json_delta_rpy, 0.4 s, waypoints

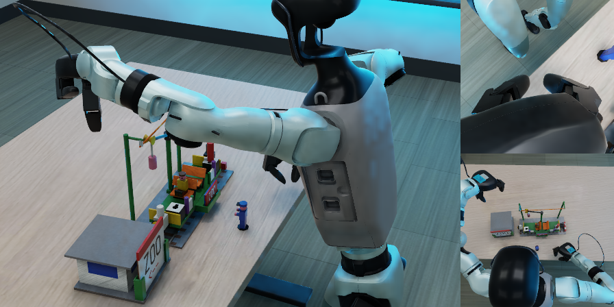R 137 -162 61, -30 33 -90, 68 74 5, 18, tips -10 69 125, -9 94 123, -47 42 56. L 382 177 323, -1 1 -100, 64 -76 -1, 77, tips 17 34 126, 18 123 132, 46 40 54. Camera -291 1056 861, 37 -79 -50, -91 -42 0

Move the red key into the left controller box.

{"right": {"position": {"x": 141.0, "y": 18.7, "z": 49.2}, "rotation": {"roll": -24.2, "pitch": -18.4, "yaw": -3.1}, "grip": 0.30, "thumb": {"thumb_x": -0.3, "thumb_y": -1.6, "thumb_z": 0.4}, "index": {"index_x": -0.3, "index_y": 1.0, "index_z": 0.3}, "middle": {"middle_x": 0.0, "middle_y": 0.0, "middle_z": -0.1}}, "left": {"position": {"x": 0.0, "y": 0.1, "z": 0.0}, "grip": 0.87, "thumb": {"thumb_x": 0.0, "thumb_y": 0.1, "thumb_z": 0.0}, "index": {"index_x": 0.0, "index_y": -0.2, "index_z": 0.0}, "middle": {"middle_x": 0.0, "middle_y": 0.0, "middle_z": -0.1}}}
